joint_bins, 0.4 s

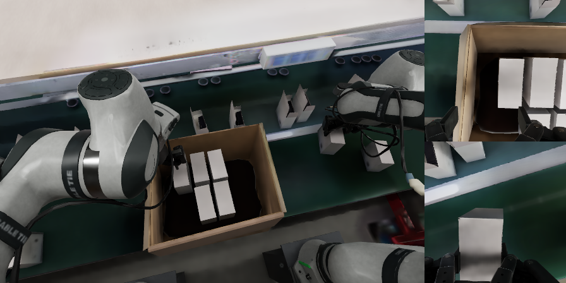R joints -16 -9 -7 -148 -1 138 -4, 399 -477 176, 0 0 -100, -32 -95 0, 50. L joints 3 -33 -27 -147 -16 116 -14, 344 140 294, 0 0 -100, 1 -100 0, 80. Camera 127 42 852, 44 -9 -89, -21 -98 0

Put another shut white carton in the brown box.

135 106 133 122 125 112 138 141 131 117 143 117 133 126 142 229
